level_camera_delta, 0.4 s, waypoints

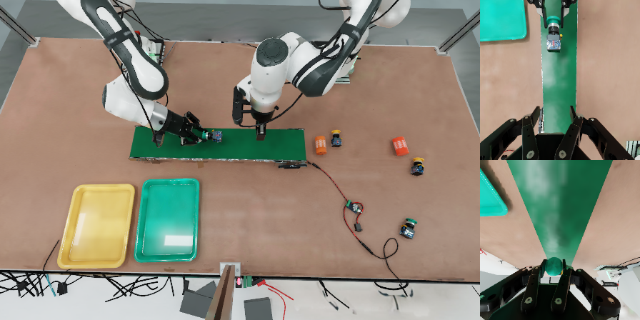R -142 757 355, 70 71 -3, 3 0 100, 40. L 74 698 354, 0 100 -2, 3 2 100, 69. Camera 927, 0 95 32, 100 0 0

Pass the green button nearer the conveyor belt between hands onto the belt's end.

R441489512501499499460 L520488504502499500501
